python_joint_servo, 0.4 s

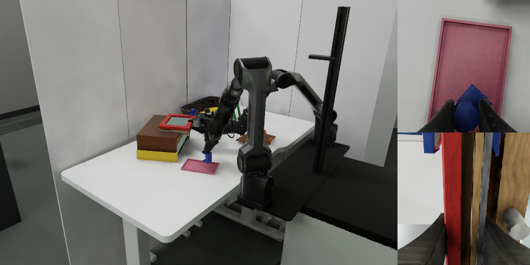R joints 53 137 -75 26 -60 77, 427 107 123, 87 49 0, 0 0 -100, 26. L joints -36 90 -45 29 45 -83, 268 198 84, 31 19 -93, 50 -86 -1, 18. Camera -441 1112 636, 59 -71 -38, -77 -64 1
right.servo_j([0.932, 2.391, -1.307, 0.455, -1.056, 1.338])
right.gripper.move(0.026)
left.servo_j([-0.633, 1.577, -0.782, 0.500, 0.787, -1.450])
left.gripper.move(0.018)

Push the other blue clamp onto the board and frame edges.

right.gripper.move(0.000)
left.servo_j([-0.468, 1.568, -0.953, 0.303, 0.834, -0.815])
left.gripper.move(0.004)
